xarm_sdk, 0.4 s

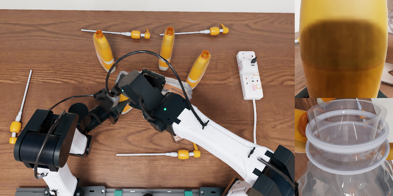R 332 33 221, 70 14 -70, 69 -38 62, 69. L 331 100 110, 66 -74 -14, -74 -67 1, 38. Camera 15 34 916, 36 -2 -93, 1 -100 2
right.set_servo_cartesian([332.0, 33.3, 221.0, 138.6, -21.3, 79.0])
right.set_gripper_position(632)
left.set_servo_cartesian([331.1, 100.2, 109.8, 176.4, -82.0, -44.3])
left.set_gripper_position(342)

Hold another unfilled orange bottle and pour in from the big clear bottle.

right.set_servo_cartesian([345.3, 25.5, 236.9, 129.9, -1.0, 82.6])
right.set_gripper_position(260)
left.set_servo_cartesian([331.1, 100.4, 110.0, 176.8, -82.1, -44.6])
left.set_gripper_position(0)
